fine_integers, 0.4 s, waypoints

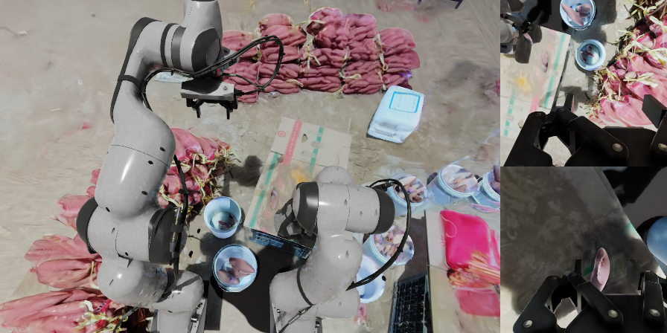R 336 -243 344, -6 -4 -100, -58 82 0, 66. L 473 99 918, -8 0 -100, 0 100 0, 89. Camera -106 -26 1547, 54 0 -84, 4 -100 2
33556,-24334,34431,9297,-29257,287,6564,47301,9882,91812,-51,-30584,-4,8880

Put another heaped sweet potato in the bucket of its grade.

34062,-24145,32865,9138,-29211,355,2618,47288,9872,91822,-29,-30586,-6,8880
